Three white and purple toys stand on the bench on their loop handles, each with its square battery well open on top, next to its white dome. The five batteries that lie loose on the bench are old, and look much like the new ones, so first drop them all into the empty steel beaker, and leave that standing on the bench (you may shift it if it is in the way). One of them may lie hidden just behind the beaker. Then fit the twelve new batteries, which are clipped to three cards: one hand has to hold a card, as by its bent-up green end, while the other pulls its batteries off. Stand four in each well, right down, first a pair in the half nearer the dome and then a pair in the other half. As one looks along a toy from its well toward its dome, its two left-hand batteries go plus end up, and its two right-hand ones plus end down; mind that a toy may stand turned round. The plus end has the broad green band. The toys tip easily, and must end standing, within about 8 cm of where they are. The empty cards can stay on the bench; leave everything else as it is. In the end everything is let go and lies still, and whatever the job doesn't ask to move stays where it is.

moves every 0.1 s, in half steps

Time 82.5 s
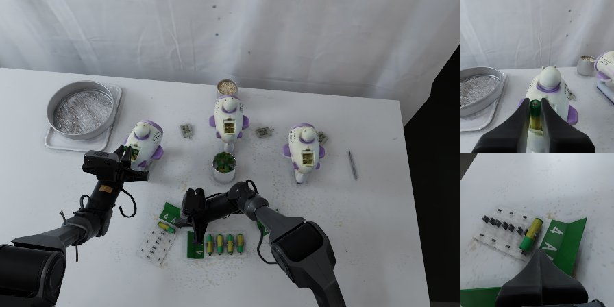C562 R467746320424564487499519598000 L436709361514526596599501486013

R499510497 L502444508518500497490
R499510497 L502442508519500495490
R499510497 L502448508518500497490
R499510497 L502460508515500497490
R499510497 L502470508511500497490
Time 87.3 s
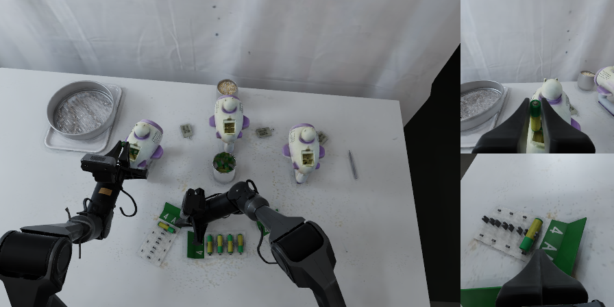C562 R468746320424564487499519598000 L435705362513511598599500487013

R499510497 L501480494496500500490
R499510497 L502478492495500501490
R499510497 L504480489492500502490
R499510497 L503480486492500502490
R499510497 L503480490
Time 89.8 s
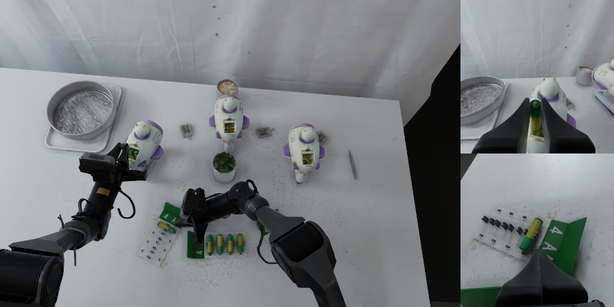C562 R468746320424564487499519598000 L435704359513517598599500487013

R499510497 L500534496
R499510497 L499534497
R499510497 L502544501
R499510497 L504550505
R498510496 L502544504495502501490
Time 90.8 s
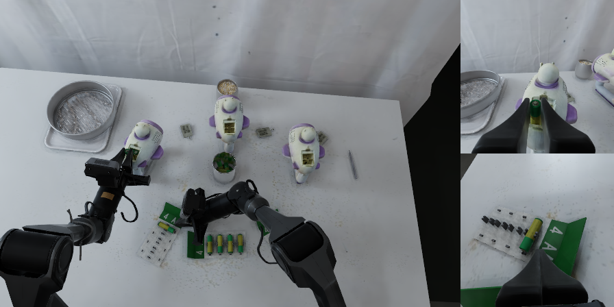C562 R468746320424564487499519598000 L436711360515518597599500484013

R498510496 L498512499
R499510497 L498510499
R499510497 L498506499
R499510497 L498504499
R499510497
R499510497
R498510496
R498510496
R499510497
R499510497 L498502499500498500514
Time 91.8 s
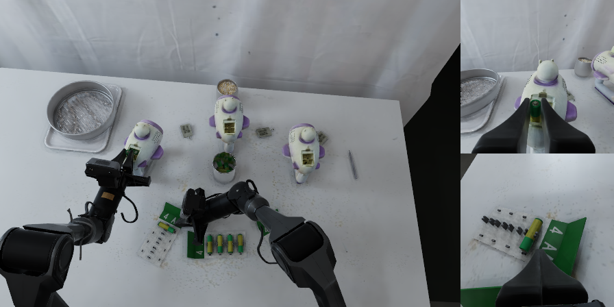C562 R468746320424564487499519598000 L436712359516519597599501484014

R499510497 L498502499500498500511
R498510496 L500502500500500500507
R498510496
R499510497
R498510499
R498510496 L501482478498500496500
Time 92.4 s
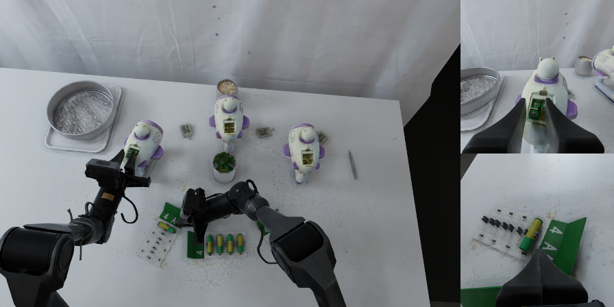C562 R468746320424564487499519598000 L436713359516520597599501484023

R498510496 L503464454493500492500
R499510497 L519480430474496473500
R499510497 L535506419455494458500
R499510497 L542532423442490448500
R498510496 L541544429437486445500
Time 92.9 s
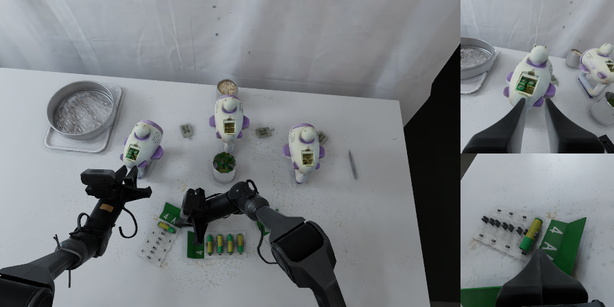C562 R468746320424564487499519598000 L440712345517539590597476492023

R498510496 L538546437435480449500
R499510497 L537542443436476452500
R499510497 L536534454436472454500
R498510499 L535530458436470459500
R498510496 L534532460436466463500
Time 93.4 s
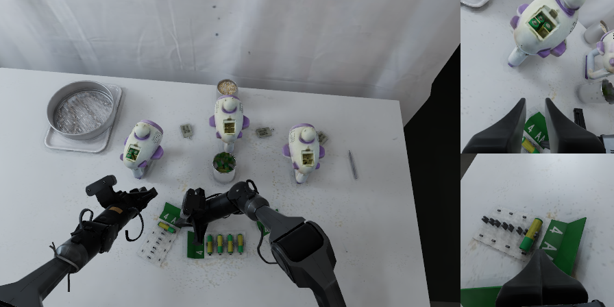C562 R468746320424564487499519598000 L446722333518572567583452529023

R498510496 L535532458436466468500
R498510496 L534536460433462473500
R499510497 L533540459430464478500
R499510497 L532544461428462484500
R498510496 L532546461428462489500
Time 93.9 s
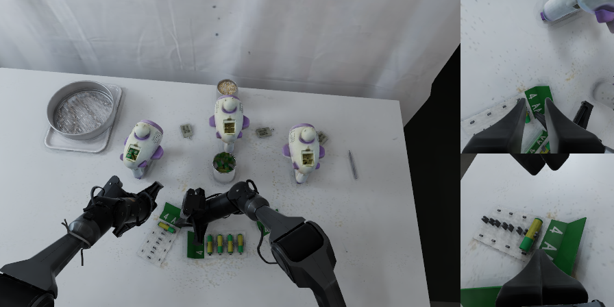C562 R468746320424564487499519598000 L452731325517593531562465570023

R498510496 L530550460428464493500
R499510497 L529552461428464498500
R498510499 L522556469442472501500
R498510496 L515560478455480502500
R498510496 L510552487476490502500
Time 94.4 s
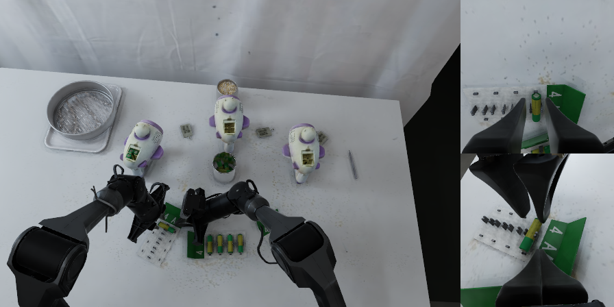C562 R468746320424564487499519598000 L456743319514599494545499590023

R499510497 L507544495488496500500
R498510499 L506522501
R497510498 L505510503
R498510496 L504502505
R498510496 L504500505
R498510499 L504500505
R499510497 L504502505
R498510499 L504502505
R498510496 L504500505
R498510496 L502500504
R498510496 L502500504
R498510499
R498510499
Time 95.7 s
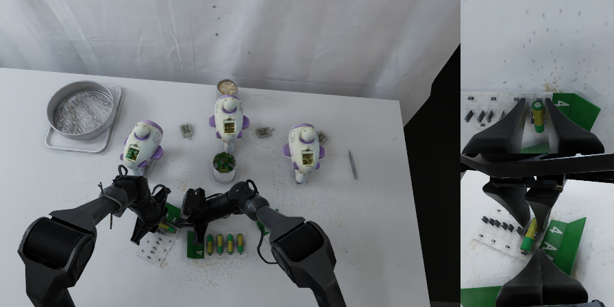C562 R468746320424564487499519598000 L456747318514598490543502590023

R498510496
R498510496 L502500501502500501478
R498510496 L502500501502500501478
R498510499 L499502495500500500488
R498510499 L499502495498500499489
R498510499 L499500495497500501489
R498510496 L499480495
R498510496 L499458495
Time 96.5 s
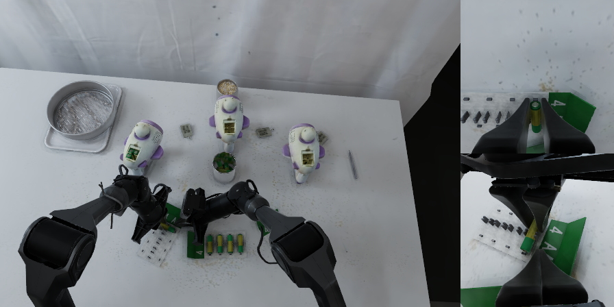C562 R468746320424564487499519598000 L457747319515599492543501590013

R498510496 L494434503517512498490
R497510498 L489414512536522498490
R498510499 L480416519551534499490
R498510499 L472430521558542503490
R498510499 L472438525562546508490
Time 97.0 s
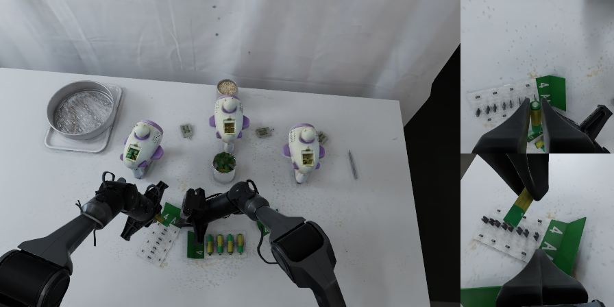C562 R468746320424564487499519598000 L454733322517597515558478578013

R498510496 L470442529563548511490
R498510496 L470442531564546516490
R497510498 L469444533565546519490
R498510499 L468444532563544522490
R498510499 L468442532563544527490
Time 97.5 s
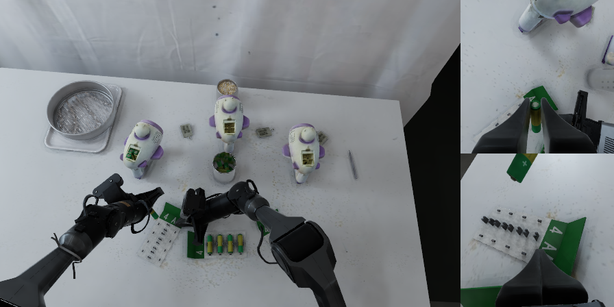C562 R468746320424564487499519598000 L450723327519585549582459540013

R497510498 L467440534563540531490
R497510498 L464440535563538534490
R498510496 L463436536563536538490
R498510496 L463434536561534542490
R498510499 L462428538562530545490
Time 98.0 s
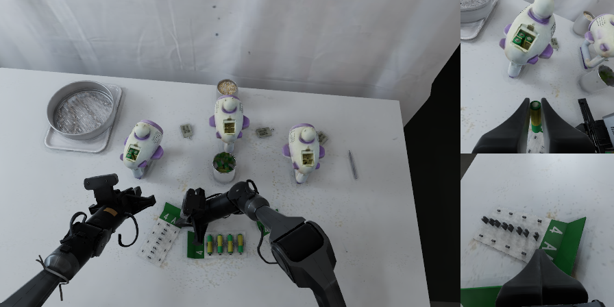C562 R468746320424564487499519598000 L444714334519564574596472500012

R498510499 L459424539563526547490
R498510499 L459424536556518543490
R497510498 L462426534550512538490
R498510496 L474446522533506523490
R497510498 L485466510518502513490
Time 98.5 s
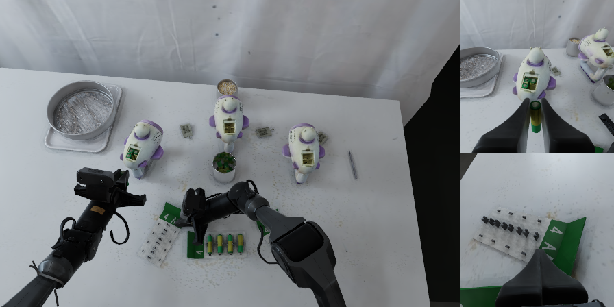C562 R468746320424564487499519598000 L438703340516543589599499483012

R498510499 L492482502509500505490
R498510499 L493486500506500501490
R497510498 L493486500
R498510496 L493486500
R498510496 L496488500
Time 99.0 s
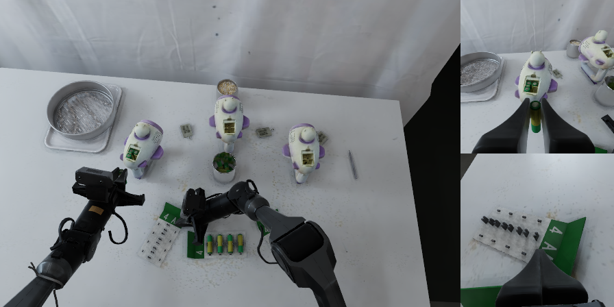C562 R468746320424564487499519598000 L437702341516541590598501482012

R498510499 L496492500
R498510499
R497510498
R497510498
R497510498
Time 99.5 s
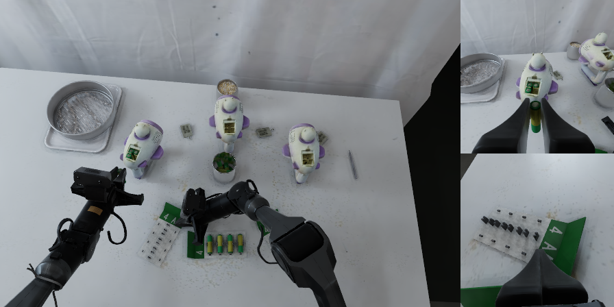C562 R468746320424564487499519598000 L437701341516540590599500483012

R498510499
R496482500 L508492530510500499490
R490454501 L516484560521502496490
R492432498500514496500 L516478585532502496490
R494410494503526490500 L513472597541500493490
R501402487506544490500 L511488578532500496490
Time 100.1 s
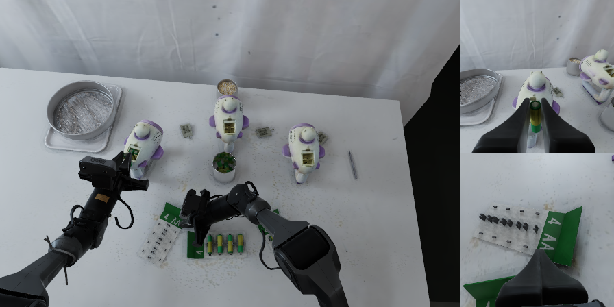C562 R471744319431572494512520597000 L439700353518525595598499482012

R499396481509558492500 L506508554522498499490
R502404476515568495500 L502518529511498501490
R505414475517572498500 L502518517
R508420474521572507500 L501508510
R509422475524572514500 L500504507
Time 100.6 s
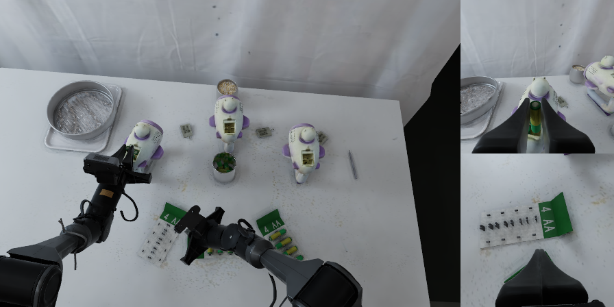C562 R477736311446579531555506583000 L439702358517519597599500483012

R512428475528568520500 L501502505
R513432473526566527500 L501502505
R514440467529558535500 L501504505
R516448463533550535500 L501504505
R513476469530540533500 L501500505
